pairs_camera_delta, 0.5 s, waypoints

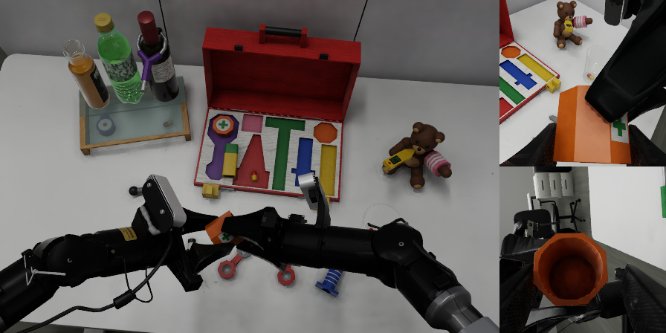R -17 96 712, -91 -8 40, 31 50 81, 59. L -45 98 709, 81 -4 59, 45 68 -57, 44. Camera 954, 0 -42 -91

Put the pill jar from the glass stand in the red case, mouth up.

R: position x=-8 y=-6 z=+2 rotation rx=+1.0 ry=+0.2 rz=+0.5 grip=+1 | L: position x=+0 y=+0 z=+0 grip=-44
